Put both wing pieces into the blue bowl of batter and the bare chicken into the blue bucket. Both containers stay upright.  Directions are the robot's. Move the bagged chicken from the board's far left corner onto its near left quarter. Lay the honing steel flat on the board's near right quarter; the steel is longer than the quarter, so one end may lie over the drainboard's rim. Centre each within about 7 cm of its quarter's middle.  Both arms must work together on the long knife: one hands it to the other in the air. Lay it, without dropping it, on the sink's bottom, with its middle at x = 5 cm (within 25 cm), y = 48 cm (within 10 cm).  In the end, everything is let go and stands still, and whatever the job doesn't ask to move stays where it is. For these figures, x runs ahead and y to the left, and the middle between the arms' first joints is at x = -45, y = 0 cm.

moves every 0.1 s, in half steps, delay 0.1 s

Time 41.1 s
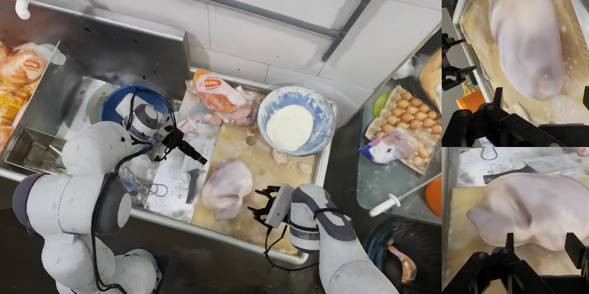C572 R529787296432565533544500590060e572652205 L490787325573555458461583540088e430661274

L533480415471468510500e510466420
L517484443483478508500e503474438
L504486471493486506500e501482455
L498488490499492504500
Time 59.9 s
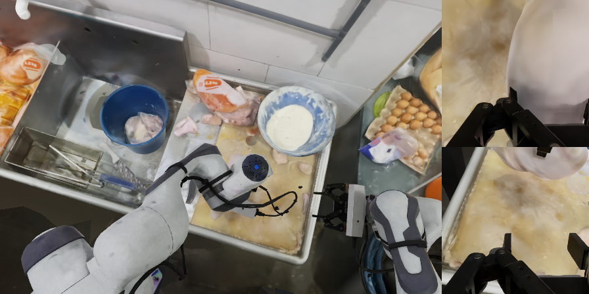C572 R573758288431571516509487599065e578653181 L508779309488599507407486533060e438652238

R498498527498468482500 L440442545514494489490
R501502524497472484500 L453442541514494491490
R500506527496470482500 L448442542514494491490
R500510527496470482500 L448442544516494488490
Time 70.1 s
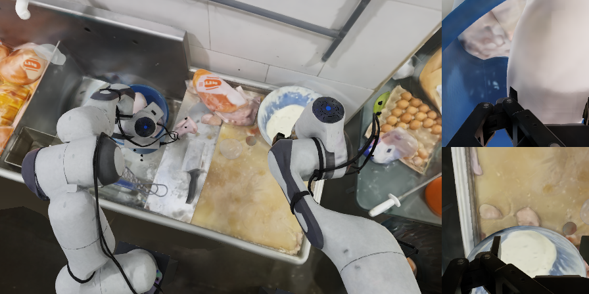C572 R558749326501600501404500528086e570653210 L413829389471586543405471495059e418683301

L502552508
L501552506
L501552506
L501548506
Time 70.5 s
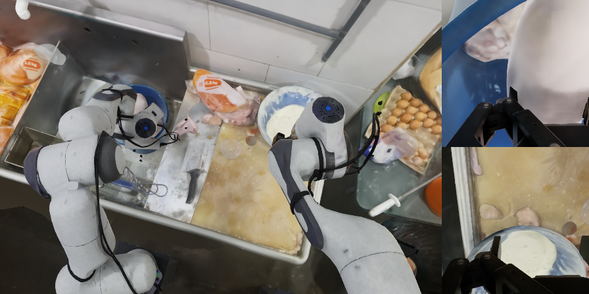C572 R558749326501600501404500528086e570653210 L413831389472586543404471495059e418685302

L501544506
L501540506
L501536506
L503534505
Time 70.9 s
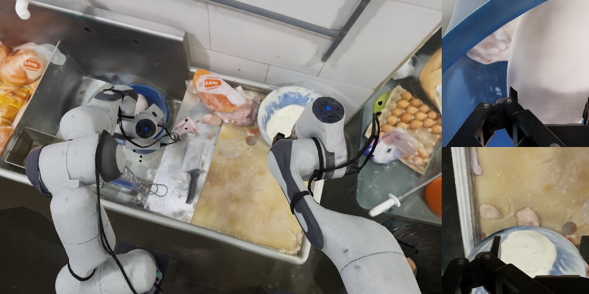C572 R558749326501600501404500528086e570653210 L413833389472586543404471495059e418686303

L503534503
L503534503
L500532502499500504529
L498524502499500504529
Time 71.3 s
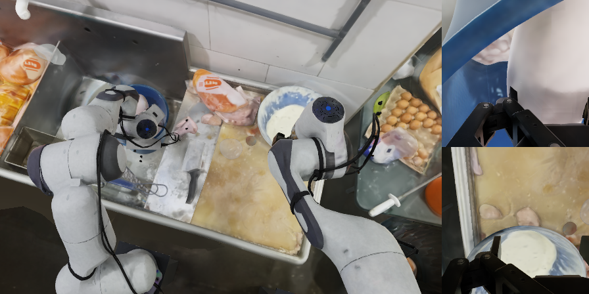C572 R558749326501600501404500528086e570653210 L414835389471586543405471495059e418687304

L498514502501500504529
L495506497500500502523
L496514482496498499511
L495518475494498499500
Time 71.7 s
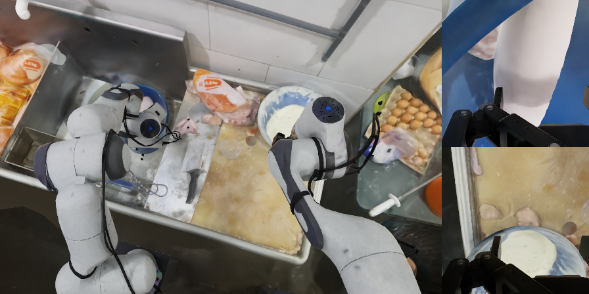C572 R558749326501600501404500528086e570653210 L415835393470584545405469495088e420689305

L493518475494498499500
L493516477494498499500
L493514479496498499500
L494512483
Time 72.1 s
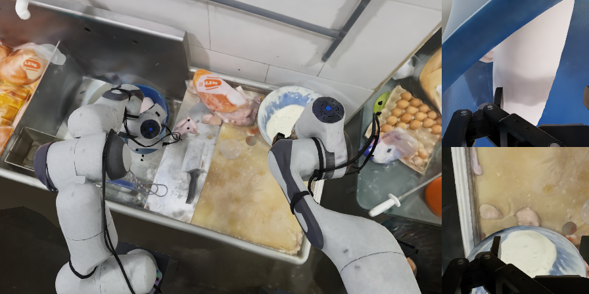C572 R558749326501600501404500528086e570653210 L415836392470584544405469495088e420689305

L493510485
L494508489
L492504493
L493504497
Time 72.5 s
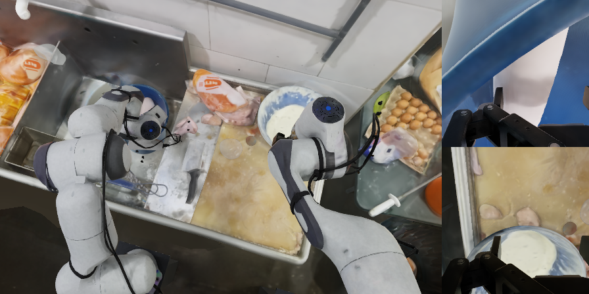C572 R558749326501600501404500528086e570653210 L415837390470585544405469495088e420689305

L494502499
L496502499
hold
hold
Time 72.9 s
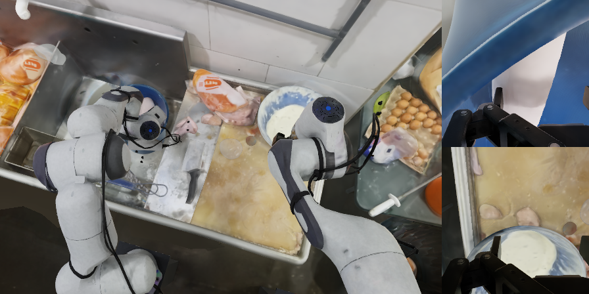C572 R558749326501600501404500528086e570653210 L414837389470585543405469495088e420689305

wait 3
L500470500
L500440500
L500410500
L500406500
L502384502
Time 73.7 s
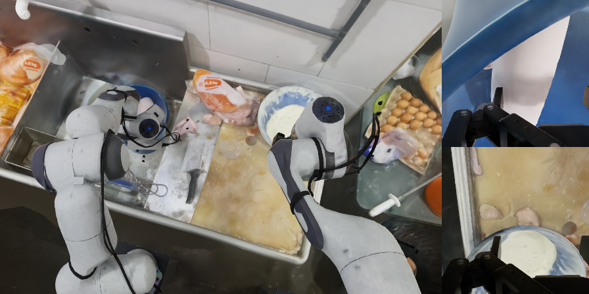C572 R558749326501600501404500528086e570653210 L413835389469586541405470493088e419688304

L509372502502506502500
L519364502502506500500
L529384500504508499500
L533384499504508499500
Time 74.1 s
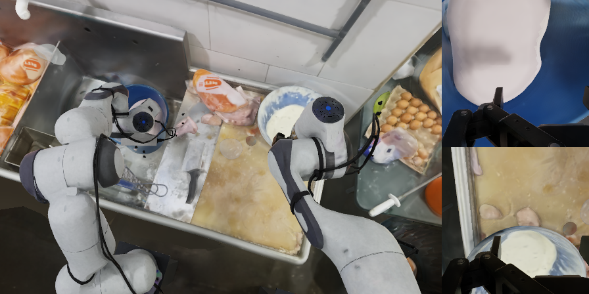C572 R558749326501600500404500528086e570653210 L409823389468586540405468492088e419680298

L534384497504508499500
L535382499502510498500
R485508517502484500500 L540374504503508495500
R473514536504468499500 L544372505503504493500
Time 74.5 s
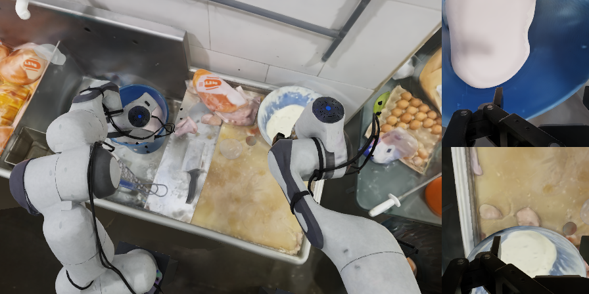C572 R558749326501600501404500528086e569653211 L409809389468586539405469491088e419671289

R460520552505452497500 L553374509504498489500
R452524563505444497500 L560380512503494487500
R451524570505442495500 L569390516500488482500
R454524573505442495500 L578400520497482478500
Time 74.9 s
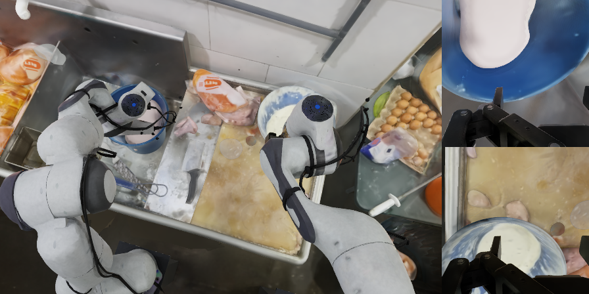C572 R552753332501600504400501505086e568654216 L413796390473589537404477485088e420665282

R456522573505440495500 L587412524497478474500
R456520573505440495500 L591418532498474470500
R456520573507440494500 L593426544497472468500
R456520573507440494500 L594432549499470467500
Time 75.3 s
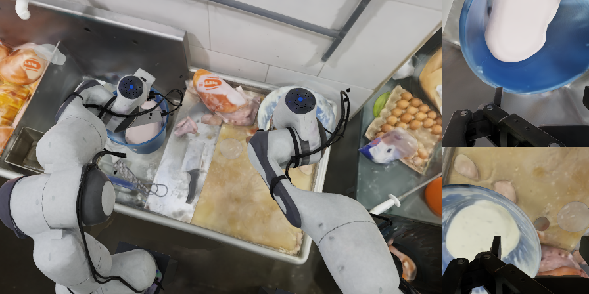C572 R545756340501600507402502481086e565656223 L421789391481594529405490471088e421663278

R456520573507440494500 L593438554497470468500
R456520573507442492500 L596442557497470466500
R456518573507442492500 L603448560496470464500
R454520573507440492500 L606454565498468464500
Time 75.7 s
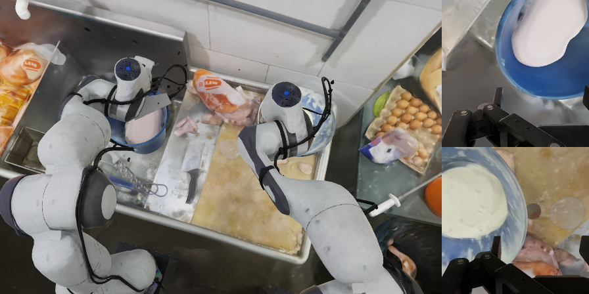C572 R538760349501599511411505455086e562660231 L431783394492597523412504453088e422663278

R453522577507440494500 L613462570498468464500
R452526582507440494500 L620468573496466464500
R455532587507442494500 L624472572497470466500
R456536591507446494500 L626476571497472468500
